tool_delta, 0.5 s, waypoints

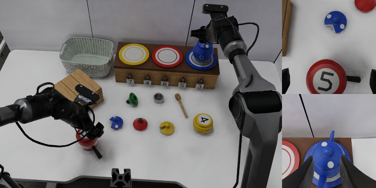R 237 647 752, 5 72 70, 100 0 -8, 32. L -169 764 466, 21 93 29, 78 2 -63, 99. Camera 891, 0 79 61, 100 0 0

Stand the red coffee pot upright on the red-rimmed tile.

R500501500500501500501 L465495496500492494501
